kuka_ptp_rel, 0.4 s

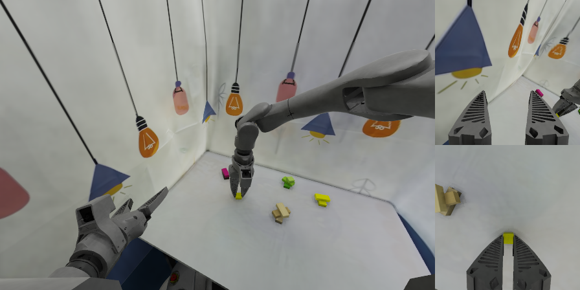R joints 31 -25 -126 -86 -7 31 53, 339 -74 22, 0 1 -100, -2 100 1, 26. L joints 141 -17 -9 -167 -16 32 -12, 213 256 171, 93 -1 -38, 11 -95 30, 119. Base. Camera -117 24 588, 84 0 -55, -1 -100 -1

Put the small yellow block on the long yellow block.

R: PTP_REL {A1 0.71, A2 0.06, A3 0.00, A4 -0.56, A5 0.43, A6 0.08, A7 0.80}
R: GRIP(14.1)
